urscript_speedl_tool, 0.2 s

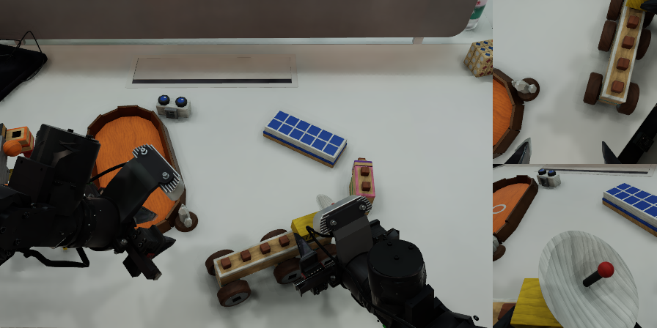R 98 600 333, -44 36 82, 88 1 47, 62. L -127 522 293, 46 80 39, 63 1 -78, 48. Camera 698, -1 79 61, 100 2 0

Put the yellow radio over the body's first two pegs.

speedl(in_tool([-0.003, -0.004, 0.002, -0.01, -0.17, 0.01]), a=5) # right
rq_move(119) # right
speedl(in_tool([0.000, 0.000, 0.000, 0.00, 0.00, 0.00]), a=5) # left
rq_move(115) # left
